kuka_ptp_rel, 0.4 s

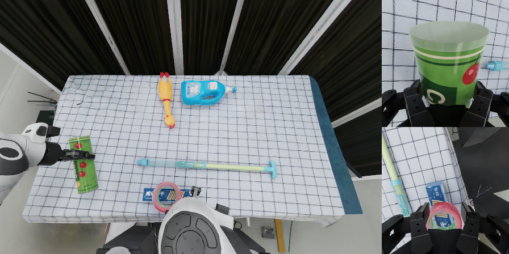R joints 32 -36 15 -164 11 129 97, 226 -18 210, 0 0 -100, -96 26 0, 50. L joints 11 -3 17 -148 -28 137 2, 391 397 132, 8 -33 -94, 4 -94 33, 66. Camera 286 -14 753, 36 0 -93, 2 -100 1

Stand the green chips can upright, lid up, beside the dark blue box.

L: PTP_REL {A1 0.85, A2 -4.66, A3 4.22, A4 -4.71, A5 -10.06, A6 -2.54, A7 24.95}
L: GRIP(25.9)
